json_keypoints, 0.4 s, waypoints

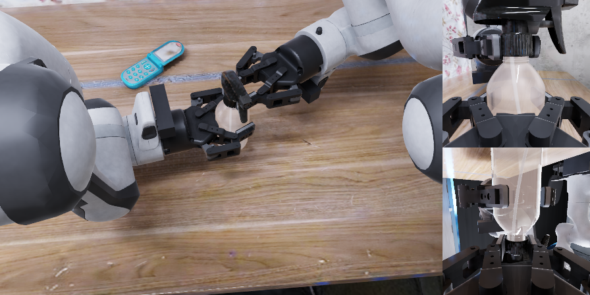R 568 -7 183, -51 86 1, -86 -51 1, 30. L 566 -21 121, 16 -99 0, -99 -16 0, 44. Camera 88 68 789, 53 -5 -85, -10 -100 0
{"right": {"points": [628.9, -111.0, 182.2, 589.9, 5.2, 182.7, 546.7, -20.2, 183.3]}, "left": {"points": [547.0, 97.6, 121.0, 533.8, -26.0, 121.4, 597.5, -15.9, 121.1]}}

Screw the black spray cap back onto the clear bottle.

{"right": {"points": [594.5, -124.4, 176.3, 574.5, -5.7, 176.5, 554.7, -10.8, 176.8]}, "left": {"points": [536.3, 95.6, 121.6, 555.8, -23.5, 121.6, 579.8, -16.9, 121.4]}}
